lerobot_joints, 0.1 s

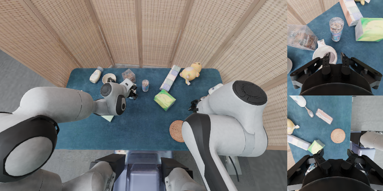R joints 1 -40 0 -153 0 113 45, 334 -244 316, 0 0 -100, -100 -2 0, 85. L joints 26 25 -40 -141 -11 184 -1, 551 88 94, 35 -31 -88, -65 -76 0, 38. Camera 213 -18 869, 39 4 -92, 7 -100 -1
{"right_j1.pos": 1.0, "right_j2.pos": -40.2, "right_j3.pos": 0.0, "right_j4.pos": -153.4, "right_j5.pos": 0.1, "right_j6.pos": 113.3, "right_j7.pos": 45.0, "right_grip.pos": 100, "left_j1.pos": 25.9, "left_j2.pos": 25.0, "left_j3.pos": -39.7, "left_j4.pos": -140.9, "left_j5.pos": -10.8, "left_j6.pos": 184.5, "left_j7.pos": -1.1, "left_grip.pos": 44}

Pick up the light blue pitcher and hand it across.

{"right_j1.pos": 1.0, "right_j2.pos": -40.2, "right_j3.pos": 0.0, "right_j4.pos": -153.4, "right_j5.pos": 0.1, "right_j6.pos": 113.3, "right_j7.pos": 45.0, "right_grip.pos": 100, "left_j1.pos": 25.5, "left_j2.pos": 24.9, "left_j3.pos": -39.4, "left_j4.pos": -141.0, "left_j5.pos": -10.9, "left_j6.pos": 184.7, "left_j7.pos": -1.6, "left_grip.pos": 0}
